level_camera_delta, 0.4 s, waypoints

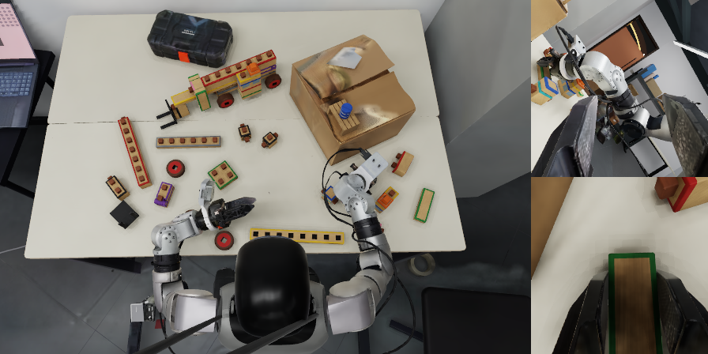R 286 1020 350, 52 71 47, 66 0 -75, 31. L -46 864 224, 93 -25 26, -7 -83 -55, 46. Camera 1034, -1 95 32, 100 1 0

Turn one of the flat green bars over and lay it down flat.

R479447493510493510469 L549531517473486490510
